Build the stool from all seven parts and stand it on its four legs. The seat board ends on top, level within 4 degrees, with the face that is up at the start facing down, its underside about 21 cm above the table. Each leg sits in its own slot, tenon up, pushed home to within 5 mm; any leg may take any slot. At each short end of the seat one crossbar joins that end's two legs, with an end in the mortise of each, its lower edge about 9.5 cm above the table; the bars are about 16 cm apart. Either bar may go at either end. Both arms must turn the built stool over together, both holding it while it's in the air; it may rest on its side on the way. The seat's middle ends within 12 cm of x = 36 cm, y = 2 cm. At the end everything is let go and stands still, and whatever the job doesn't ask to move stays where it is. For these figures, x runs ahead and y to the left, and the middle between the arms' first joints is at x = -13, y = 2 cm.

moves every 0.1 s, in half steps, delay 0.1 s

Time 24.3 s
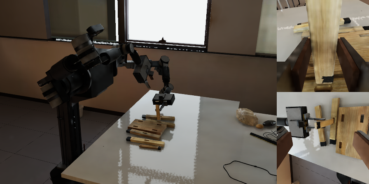C519 R520636676539581543472556422061e449574570 L534696711465525409409513538026e553646858

L503512503
L505520507497498499490
L504516505
L501510504
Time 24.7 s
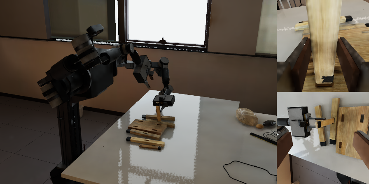C519 R520636676539581543472556422061e449574570 L534699712467523409408514537026e552649858

L503508501
L502510499
L500512500
L500512500
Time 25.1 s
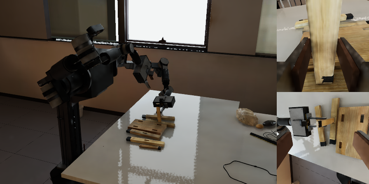C519 R520636676539581543472556422061e449574570 L535701712467523409408514537026e552651858

L502512499
L502510499
L499506498
hold
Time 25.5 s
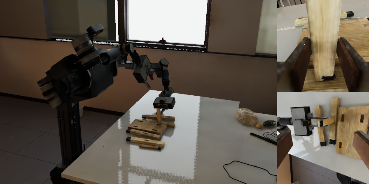C519 R520636676539581543472556422061e449574570 L535703712467523409408514537026e552652858

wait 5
L500502500
L500504500
L500506500
L502508499
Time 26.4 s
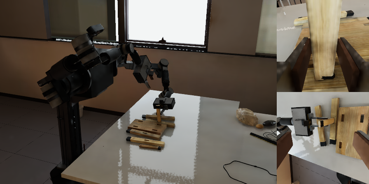C519 R520636676539581543472556422061e449574570 L535704712467523409408515537026e552652858

L502508499
L500506500
L500504500
hold
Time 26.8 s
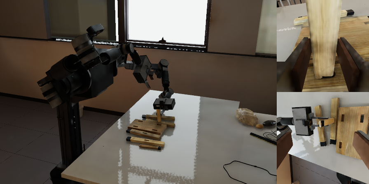C519 R520636676539581543472556422061e449574570 L535704712467523409408515537026e552652858

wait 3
L501498502
L501496502
L500478500
L500458500
L500438500497500497490
L500424500495502493490
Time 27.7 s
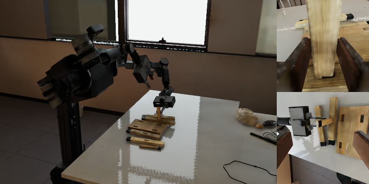C519 R520636676539581543472556422061e449574570 L535697712467523408408515537026e553647859

L500418500494504483490
L502414499493506475490
L502414499488510460490
L502414499483514447490
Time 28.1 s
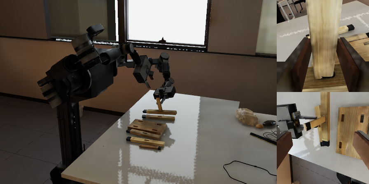C519 R520636676539581543472556422061e449574570 L535679712467524409416536540025e553638861

L499422496477518434490
L497430492473520425490
L497452486473522418490
L495470480473524412490
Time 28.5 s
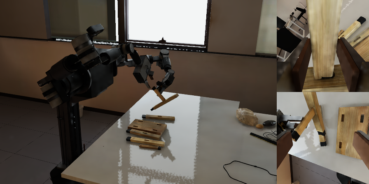C519 R520636676539581543472556422061e449574570 L535665710467525409457581538025e554632861

L492486477472526410490
L491496474471528413490
L492500471471528413490
L492500471471528413490
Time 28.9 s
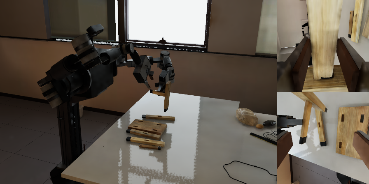C519 R520636676539581543472556422061e449574570 L533663704467529410536592516025e555635856

L490498472471528413490
L490500472473528412490
L490500472474528416490
L490498472474530420490
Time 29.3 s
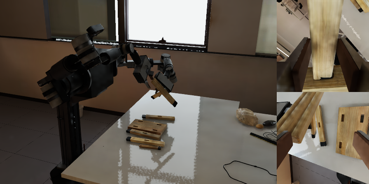C519 R520636676539581543472556422061e449574570 L531663698467532411586549486025e556639850

L491500476478526431490
L493500475481520441490
L493500481486516456490
L495500485490512467490
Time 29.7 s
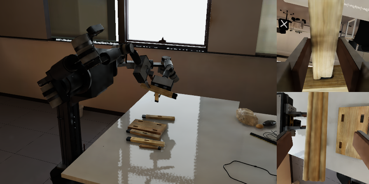C519 R520636676539581543472556422061e449574570 L530663693467534412595512470025e556642845

L497500491493508479490
L499500496497504491490
hold
hold
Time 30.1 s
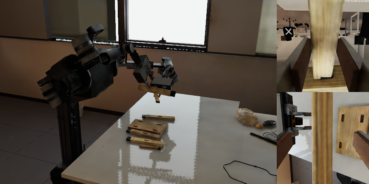C519 R520636676539581543472556422061e449574570 L529663692468534412594501466025e557643843

hold
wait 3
R506508504499500498491
R510518509499500498491
R516534520497500499500
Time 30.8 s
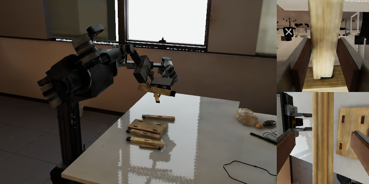C519 R521638677540581543472556422054e451575572 L529663692468534412594501466025e557643843

R523548528496502499500
R523550528
R519546525e522500532
R516538520e514496527
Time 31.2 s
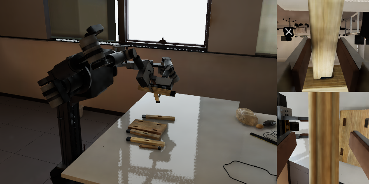C519 R526648683541581542472555421053e456576577 L529663692468534412594501466025e557643843

R513528512
R507518508499500498460
R503508503499500498460
R501504502500500500467
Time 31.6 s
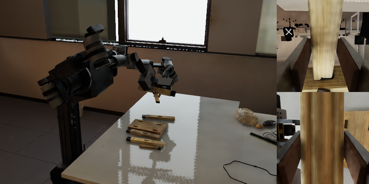C519 R527651685542581541472554421035e458576580 L530664692468534412594501466026e557643843

R501502502500500500467
R500500500500500500467
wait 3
L500498500500500500540
L500500500500500500540
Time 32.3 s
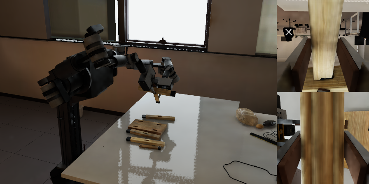C519 R528652685542581541472554421035e458576580 L530663692468534412594501466037e557643843

L500500500500500500537
L498500501500500500511
hold
hold
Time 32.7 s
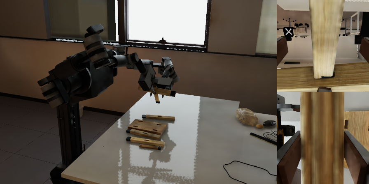C519 R528652685542581541472554421035e458576580 L529663692468534412594501466073e557642844

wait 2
L501500502
L501498504
L506494517
L510490528
L514486533
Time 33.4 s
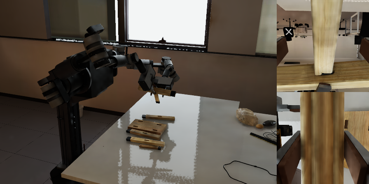C519 R528652685542581541472554421035e458576580 L530662695468534412594501466073e556642847

R499500498501502502490 L515486535
R496500495503508508490 L511494530504500499500
R495500491504514511490 L508500523508500497500
R491500482508526516490 L506508511509500495500
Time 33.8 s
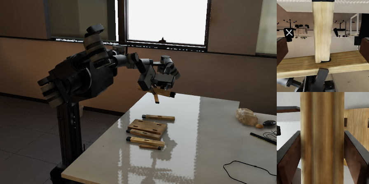C519 R527652684540583540465554423035e457576580 L533661702468537413594501466073e556639851

R489500476511536524490 L503514503513500493500
R485500469513548531490e479468505 L501518502515500495500
R481498464515558537490e475462507 L501520502515500495500
R479498459513568542490 L501522502517500494500
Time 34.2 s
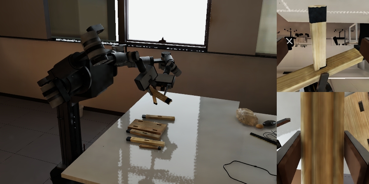C519 R523652676532588534423545455035e453570581 L533666702470549418594501466073e557629849

R478500457514576544490 L501520502516500492500
R478508457513582542490 L501520502516500492500
R480514456509586543490 L501520502517502494500
R478524457506584540490e483462536 L501518502513502495500
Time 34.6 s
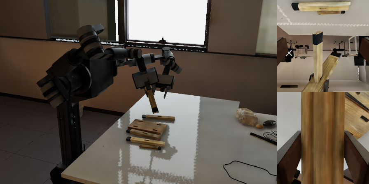C519 R518654668521594526402520508035e450565584 L533670703472559425594501466073e557621845

R478530457505586538490e484462538 L503518501513500493500
R479536454500588536490 L501514502511500494500
R478542457498590535490 L500508500508500497500
R479544459494590532490 L500504500
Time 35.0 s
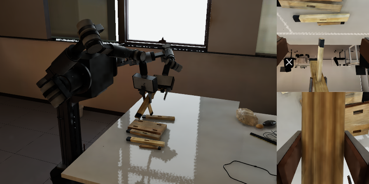C519 R513662658509598518429494570035e449559592 L533673703474566429594500466073e557615841

R480546461492590531490
R482546468490586527490
R486544473489580523490e514490563
R491544480488568519490e518496562
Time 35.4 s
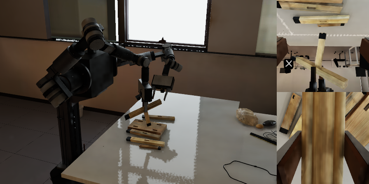C519 R509672651496599509490490599035e451557602 L533673703474566430594501466073e557615841

R495544487486558515490
R495540493491544510490
R497534497492532507490
R497524499496520506490
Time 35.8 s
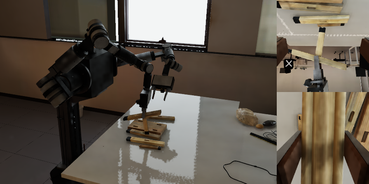C519 R508681649490599504525499597035e455558611 L533673703474566430594501466073e557615841

R498518501497510503490e514516493
R500510500e509512484
R499504503
hold
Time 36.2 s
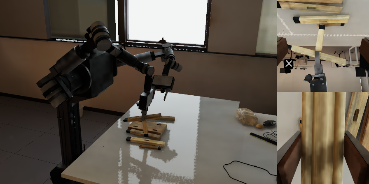C519 R508683649489599503529501596035e457561611 L533673703474566430594501466073e557615841

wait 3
R502504499
R501508497
R501512496
R501518496497498499490
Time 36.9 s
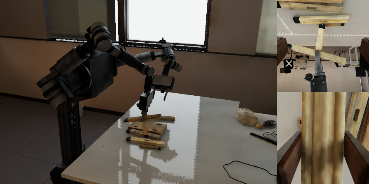C519 R509685649489599502529501596035e458562611 L533673703474566430594501466073e557615841

R501516497
R501510497e510514481
R502510499e511516477
R501510502
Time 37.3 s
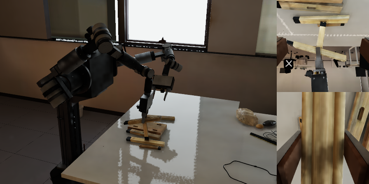C519 R509687648490599501529502596035e459563610 L533673703474566430594501466073e557615841

R500510500
R500512500
R500512500
R501510497e509514484
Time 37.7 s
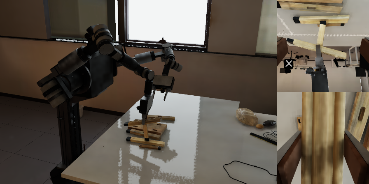C519 R509690648490599502529501596035e461565608 L533673703474566430594501466073e557615841

R501506497e508514480
hold
hold
hold
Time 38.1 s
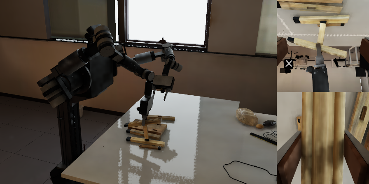C519 R509691648489599502529501596035e462567607 L533673703474566430594501466073e557615841

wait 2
R500502500
hold
R500504500
R500508500
R500508500
R500508500e506512487
R500506500e507514485
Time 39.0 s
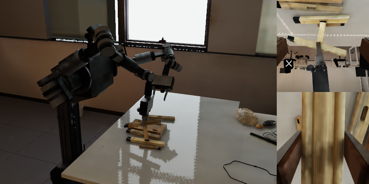C519 R509692648490599501529502596035e462568606 L533673703474566430594501466073e557615841

R500504500
hold
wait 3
R500496500
R500492500
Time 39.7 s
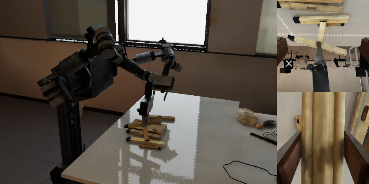C519 R509692648489599502529502596035e462568605 L533673703474566430594501466073e557615841

R500474500 L502502499501498502500
R500458500 L503502501499498504500
R503448501504500499490 L506500504497490516487
R503444501506498498490 L510502505496482529487
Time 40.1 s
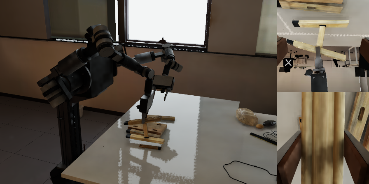C519 R509684648489599503529501596035e459566602 L534673704473564428595506469067e557619843

R504448505516498497490 L516504509495478546494
R507452508528498496490 L521506512494472561500
R510470511542498493490 L526508514496470572500
R515486518552498490490 L527508516497472575500
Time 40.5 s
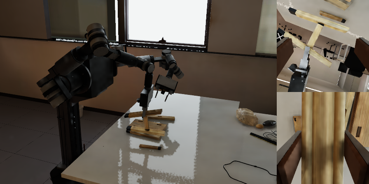C519 R511675650493597523526480594035e454568588 L538673706463547420588546486062e556634850

R519496523560496489490 L529508515498476579500
R523502528564496488490 L527508516499482581500
R525504529566498487490 L526510514501486580500
R528504532565500485490 L526510514503490580500
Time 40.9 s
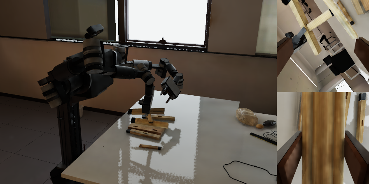C519 R516674657500576565519436575035e451588564 L544674709454521414547588497062e553651854

R528504532565502485490 L523506511503496569500
R528504532567500485490 L520506510504500558500
R530504532564502484490 L515506505503500539500
R530504532560504485490e495666487 L510506503502500525500
